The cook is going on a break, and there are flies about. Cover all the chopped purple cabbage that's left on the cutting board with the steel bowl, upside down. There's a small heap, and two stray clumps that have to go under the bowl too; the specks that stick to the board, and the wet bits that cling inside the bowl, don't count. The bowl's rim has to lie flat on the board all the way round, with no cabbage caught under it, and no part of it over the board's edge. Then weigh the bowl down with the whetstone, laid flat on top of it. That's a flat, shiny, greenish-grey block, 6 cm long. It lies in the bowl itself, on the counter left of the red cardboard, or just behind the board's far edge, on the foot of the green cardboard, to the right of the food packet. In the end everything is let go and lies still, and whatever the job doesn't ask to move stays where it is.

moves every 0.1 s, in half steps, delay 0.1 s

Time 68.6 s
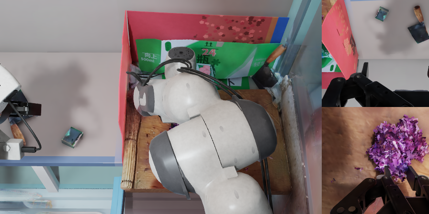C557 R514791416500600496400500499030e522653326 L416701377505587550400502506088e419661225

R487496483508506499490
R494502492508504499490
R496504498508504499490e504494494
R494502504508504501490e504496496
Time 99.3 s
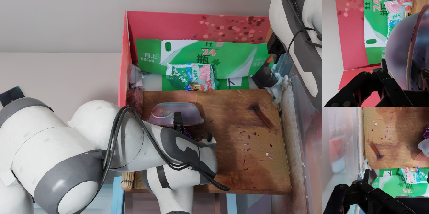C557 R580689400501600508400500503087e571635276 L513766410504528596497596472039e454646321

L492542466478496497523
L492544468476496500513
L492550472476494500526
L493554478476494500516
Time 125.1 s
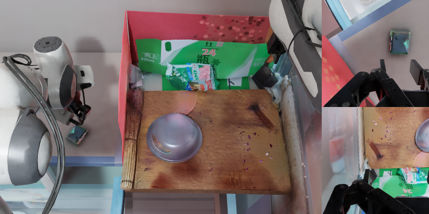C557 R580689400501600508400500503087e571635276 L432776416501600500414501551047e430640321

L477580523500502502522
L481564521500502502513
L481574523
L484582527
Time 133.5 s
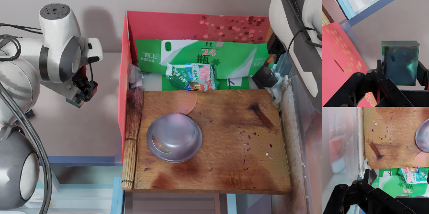C557 R580689400501600508400500503087e571635276 L440747420499600502414498552051e427636309

L587388474
L601410476
L607442477
L607464477
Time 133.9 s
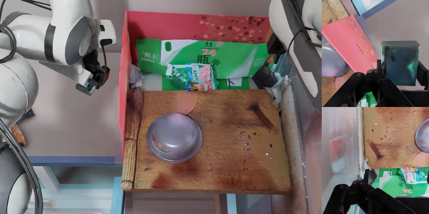C557 R580689400501600508400500503087e571635276 L452731419499600503414498552051e427634303

L601478480
L599490482
L599496484
L601498486
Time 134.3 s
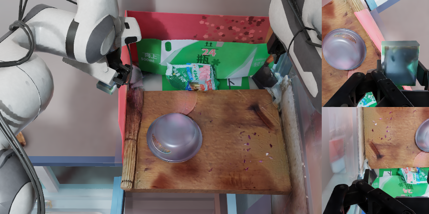C557 R580689400501600508400500503087e571635276 L467727417499600503414498552051e429634303

L575498489
L575506489
L577514489
L581518487
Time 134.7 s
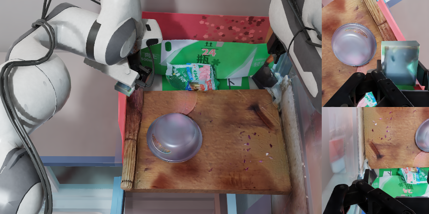C557 R580689400501600508400500503087e571635276 L479728416499600503414498552051e433635306

L587534488
L588546490
L580552495
L572564497
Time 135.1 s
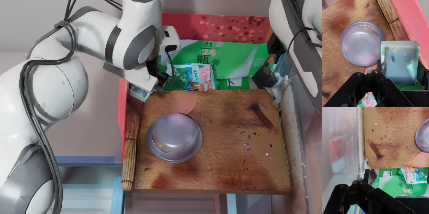C557 R580689400501600508400500503087e571635276 L490733413498600501414498552051e437637310

L564574500
L560580500
L546560499
L544562497
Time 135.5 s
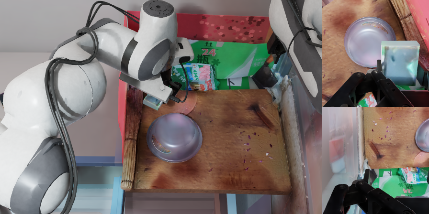C557 R580689400501600508400500503087e571635276 L498744413498600501414498552051e441639315

L544564495
L550574495
L542562493
L542568493
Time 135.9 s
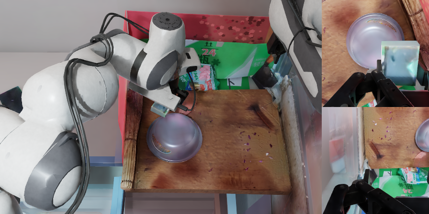C557 R580689400501600508400500503087e571635276 L503754413498600500414498552051e445642319

L542572493
L544574493
L538562494
L530558496
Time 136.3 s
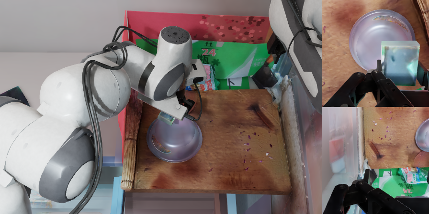C557 R580689400501600508400500503087e571635276 L508765412498600500414498552051e449645324

L520550499
L516544501
L512538501
L512532499
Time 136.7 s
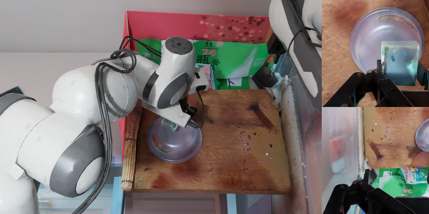C557 R580689400501600508400500503087e571635276 L510773412498600500414499552051e452648327

L512524499
L512520499
L512518499
L512518497
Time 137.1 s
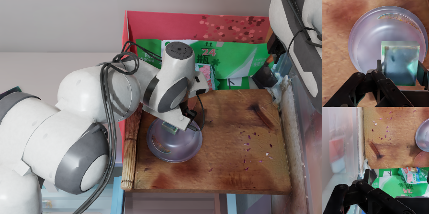C557 R580689400501600508400500503087e571635276 L511777412498600500414499552051e453650329

L512518497
L512514497
L512508497
L510502497
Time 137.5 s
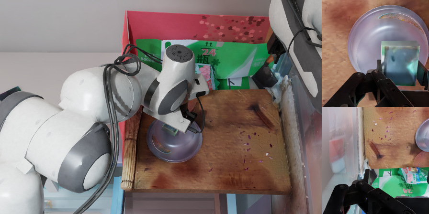C557 R580689400501600508400500503087e571635276 L511780412498600500414499552051e454651330

L510500499
L510498499
L508498499
L506498498
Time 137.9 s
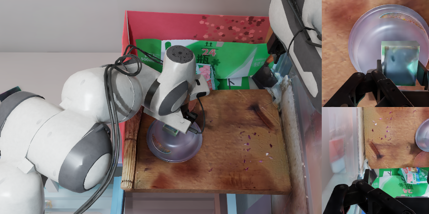C557 R580689400501600508400500503087e571635276 L512780412499600500415499552051e454651330

hold
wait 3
L498510500
L498520500
L498520500
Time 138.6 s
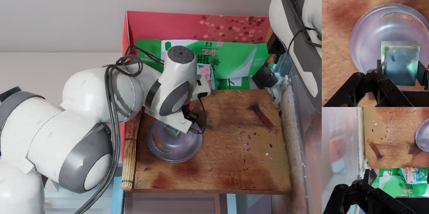C557 R580689400501600508400500503087e571635276 L512780412499600501415499552051e454651330

L496524500
L496524500
L496524500
L496522500
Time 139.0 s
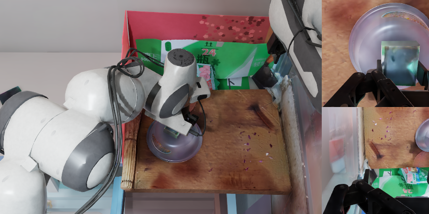C557 R580689400501600508400500503087e571635276 L512783412499600500415499552051e455653331

L494522500
L494522500
L494518500
L494512500
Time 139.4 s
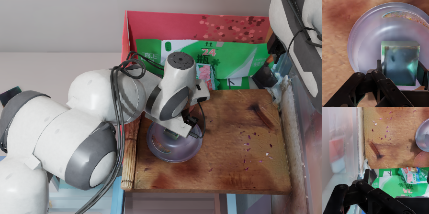C557 R580689400501600508400500503087e571635276 L512786412499600500415499552051e456654332

L494508500
L494504500
L494502502
L494502500
L494502500
L494502500
L496502500
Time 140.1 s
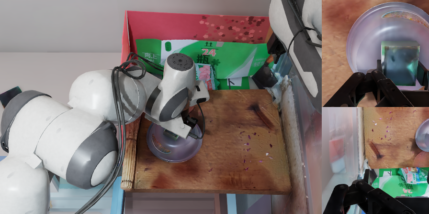C557 R580689400501600508400500503087e571635276 L512787412499600500415499552051e456654332

hold
hold
hold
hold
L500498498500502500524
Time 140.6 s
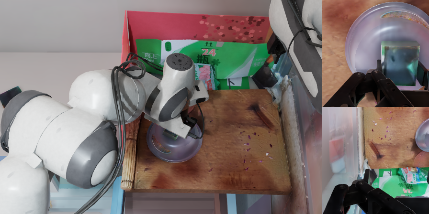C557 R580689400501600508400500503087e571635276 L512787412499600500414499552051e456654333

L500498498500502500524
L500498498500502500524
L500498498500502500516
L500498498500502500507
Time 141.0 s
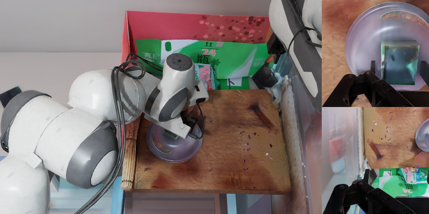C557 R580689400501600508400500503087e571635276 L512788412499600501414499552072e456654333

hold
hold
hold
hold
hold
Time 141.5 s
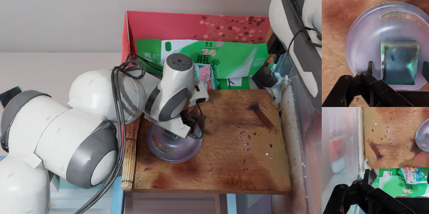C557 R580689400501600508400500503087e571635276 L512787412499600501415499552075e456654333

hold
hold
L500486498
L500474498
L495444492
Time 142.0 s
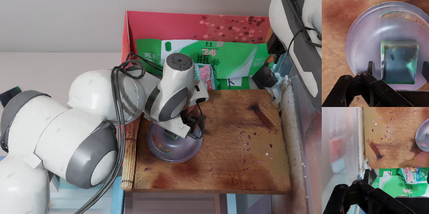C557 R580689400501600508400500503087e571635276 L512787413499600501415499553075e455654332

L491416485
L486392475
L482374469
L480368465
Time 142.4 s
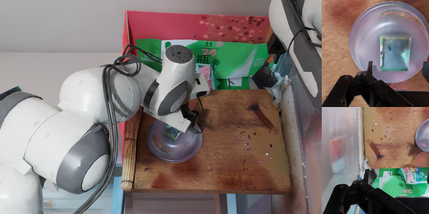C557 R580689400501600508400500503087e571635276 L512776413500600503415499553075e452649328

L478368463
L482410469
L486450475
L491486483
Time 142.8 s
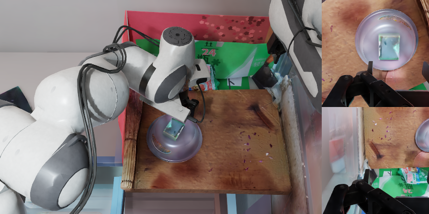C557 R580689400501600508400500503087e571635276 L510758410500600503415498553075e447643319

L493506486494498502500
L495510490494498502500
L498506494
hold
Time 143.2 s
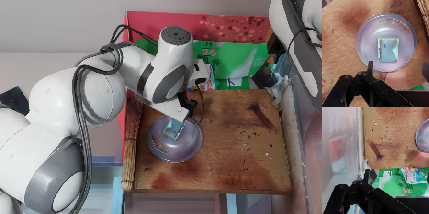C557 R580689400501600508400500503087e571635276 L509757408500600502415498553075e446642318

hold
L504500502
L504500504
L506498506
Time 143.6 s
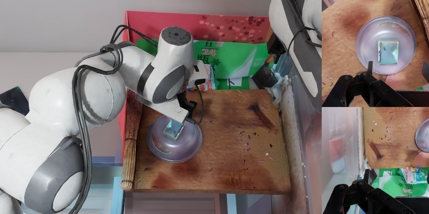C557 R580689400501600508400500503087e571635276 L508757407499600501415498553075e446642318

L506498506
L506500504
L504502502
L504502500
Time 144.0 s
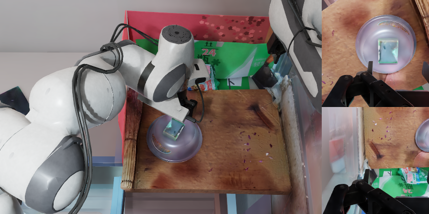C557 R580689400501600508400500503087e571635276 L509757408499600501415499553075e446642318

hold
hold
hold
hold
